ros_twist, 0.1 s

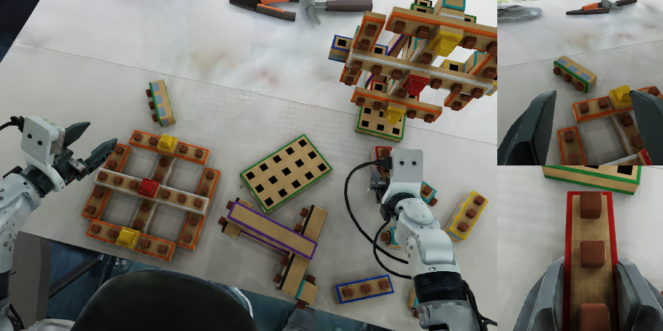R 401 -228 21, 75 14 -65, 20 -98 1, 31. L 301 276 144, 90 -30 -31, -31 -95 1, 56. Camera 90 -33 687, 37 9 -92, 24 -97 0

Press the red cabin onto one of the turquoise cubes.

right_twist: {linear: {x: -0.036, y: -0.074, z: 0.066}, angular: {x: -0.20, y: -0.20, z: -0.50}}
right_gripper: {position: 0.000}
left_twist: {linear: {x: 0.000, y: 0.000, z: 0.000}, angular: {x: 0.00, y: 0.00, z: 0.00}}
left_gripper: {position: 0.055}
